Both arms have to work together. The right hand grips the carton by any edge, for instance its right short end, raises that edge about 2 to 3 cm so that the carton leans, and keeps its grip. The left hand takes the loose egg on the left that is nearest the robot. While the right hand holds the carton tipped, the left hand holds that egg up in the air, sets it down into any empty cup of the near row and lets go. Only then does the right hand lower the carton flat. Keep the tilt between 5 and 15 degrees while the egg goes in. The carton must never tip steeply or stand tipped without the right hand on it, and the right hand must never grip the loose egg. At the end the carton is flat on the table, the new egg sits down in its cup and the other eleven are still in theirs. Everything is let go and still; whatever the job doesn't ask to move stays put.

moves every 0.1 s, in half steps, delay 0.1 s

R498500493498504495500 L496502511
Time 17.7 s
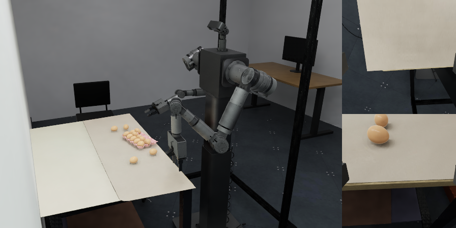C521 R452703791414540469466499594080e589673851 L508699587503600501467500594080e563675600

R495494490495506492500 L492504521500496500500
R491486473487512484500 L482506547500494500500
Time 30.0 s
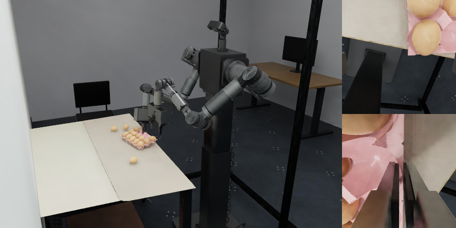C521 R451716731490595470577526558003e518686786 L476695690492599508439489579079e531652631

R507518505495500509498 L515494476
R505516504495500509498 L509498488
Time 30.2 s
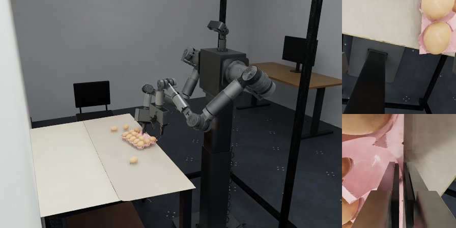C521 R452718731486594468576531557003e521688788 L479694687492599508439489579079e532653627

R506514502493500508498 Le506508507
R503510503496500505498 Le505506510
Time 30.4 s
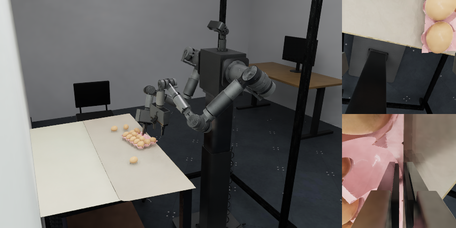C521 R452719731483592465575535556003e525689790 L479694685492599508439489578079e532654627

R503510503499500502498e508506518
Re501504515
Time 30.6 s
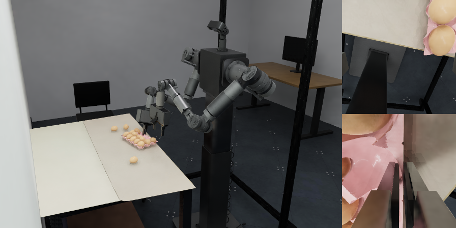C521 R452720731481591464574538556003e526690792 L480695685493599508438489578079e533655627

R501502503
hold
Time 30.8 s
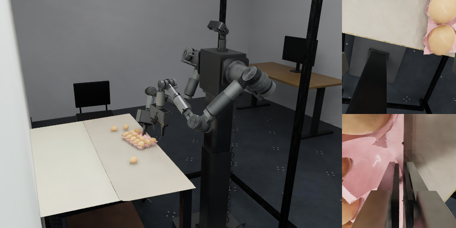C521 R452720731481591464574538556003e526690793 L480695685493599508438489578079e533655627

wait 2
R499500502500500500516
R499500502500500500516
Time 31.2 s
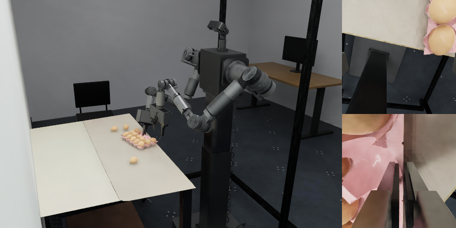C521 R452720731481591464574538556008e526690793 L480695685493599508438489578079e533655627

R500500500499500502505
hold
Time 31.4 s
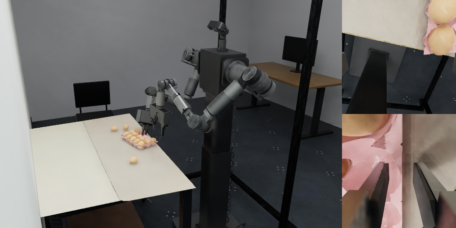C521 R452720732481591464574537556018e527690793 L480695685493599508438489578079e533655627

hold
hold
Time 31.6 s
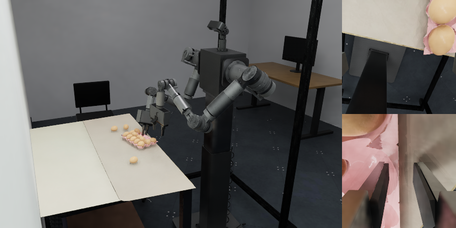C521 R452721732481591464574537556018e527690793 L480695685493599508438489578079e533655627

R500488504
R504478508
R505458521
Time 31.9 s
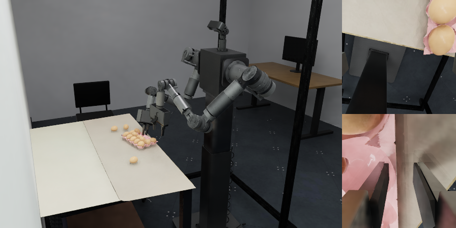C521 R453720732481592464574537556018e527690793 L480695685493599508438489578079e533655627

R507440533
R493450566499500502540
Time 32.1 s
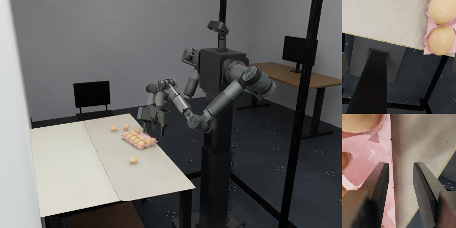C521 R455713736482592465574536556018e525690794 L480695685493599508438489578079e533655627

R478466592499500502540
R475484595502502501540
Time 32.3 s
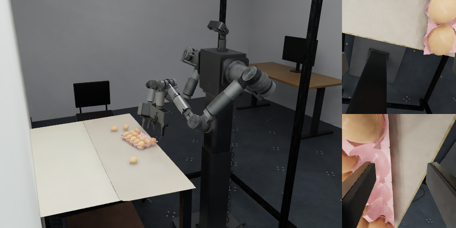C521 R454710743482591464574537556048e523690797 L480695685493599508438489578079e533655627

R476494583502502501522
R483498558500502500506
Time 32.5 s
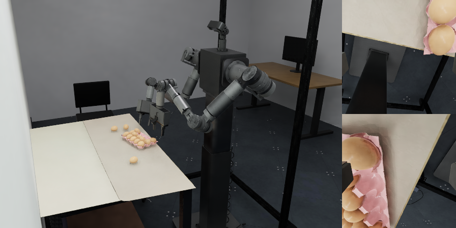C521 R451708752482591464574537556076e520690802 L480695685493599508438489578079e533655627

R489498536
R496500518
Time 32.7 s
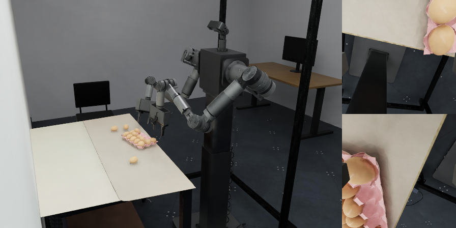C521 R449708758482591464574537556079e519690805 L480695685493599508438489578079e533655627

R498500506
hold
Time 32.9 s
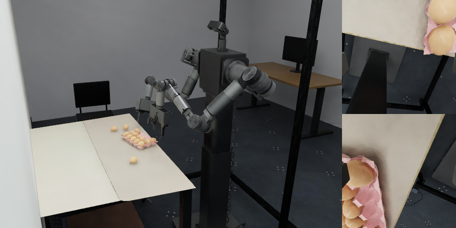C521 R449708759481592464575537555079e519690806 L480695685493599508438489578079e533655627

hold
hold
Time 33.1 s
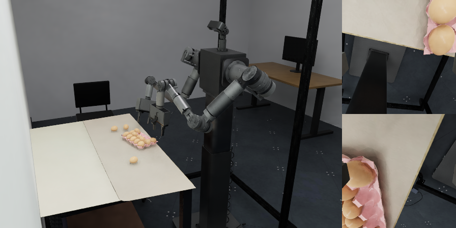C521 R449708759482592464575537555079e519690806 L480695685493599508438489578079e533655627

hold
hold
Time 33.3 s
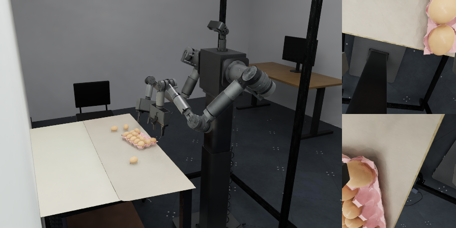C521 R449708759482592464575537556079e519690806 L480695685493599508438489578079e533655627

hold
hold
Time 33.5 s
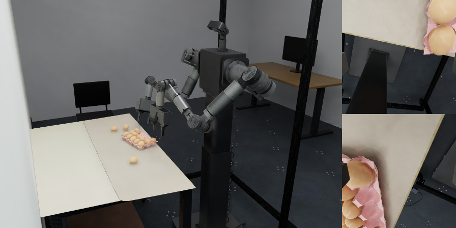C521 R449708759481592464575537556079e519690806 L480695685493599508438489578079e533655627

hold
hold
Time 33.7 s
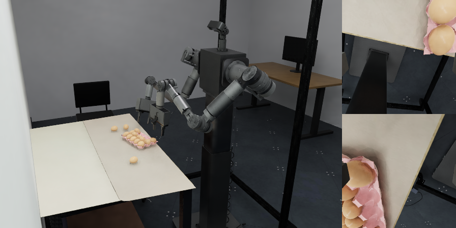C521 R449708759482592464575537556079e519690806 L480695685493599508438489578079e533655627

hold
hold
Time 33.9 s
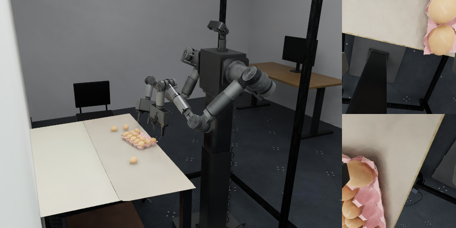C521 R449708759481592464575537556079e519690806 L480695685493599508438489578079e533655627

hold
hold
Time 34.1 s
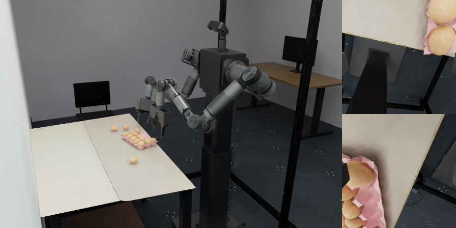C521 R449708759481592464575537556079e519690806 L480695685493599508438489578079e533655627

done
